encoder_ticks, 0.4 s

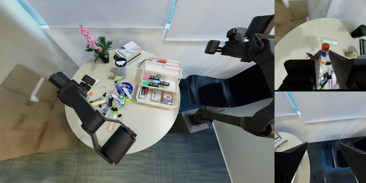R joints -22 70 74 -44 -1 1, 328 -360 285, 71 -27 -64, -38 -93 -2, 86. L joints 37 86 62 -31 8 -13, 321 444 142, 54 24 -81, 67 -70 24, 18. Camera 12 182 652, 41 -10 -91, -23 -97 1
1799,2845,2893,1542,2041,2061,86,2468,3022,2751,1695,2139,1899,18

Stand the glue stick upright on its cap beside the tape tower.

1799,2845,2893,1542,2041,2061,86,2410,3055,2683,1877,2115,1933,12
